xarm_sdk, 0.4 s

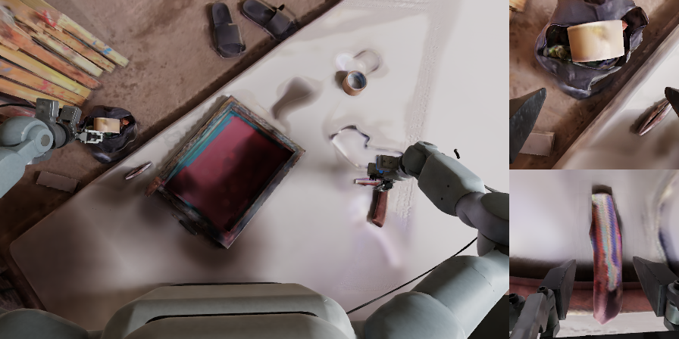R 389 -535 51, 0 0 -100, 99 -16 0, 52. L 509 440 195, 38 -5 -93, -14 -99 0, 95. Camera 146 3 1181, 24 -8 -97, -1 -100 8
right.set_servo_cartesian([388.6, -535.4, 51.3, -180.0, -0.1, 80.5])
right.set_gripper_position(434)
left.set_servo_cartesian([508.8, 440.0, 194.6, -179.8, -22.2, -8.1])
left.set_gripper_position(800)

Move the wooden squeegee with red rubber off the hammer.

right.set_servo_cartesian([388.5, -537.8, 29.0, -180.0, 0.1, 80.4])
right.set_gripper_position(439)
left.set_gripper_position(807)
